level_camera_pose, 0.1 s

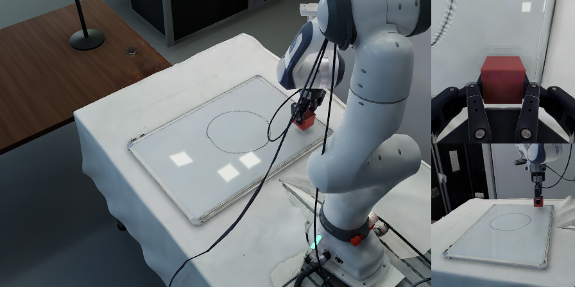R 302 1071 1058, 0 100 -2, 79 1 61, 51. Camera 1136, 0 75 66, 100 0 0
R576768515500600498579501561051

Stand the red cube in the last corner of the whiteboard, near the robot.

R577769513500600499579501562011
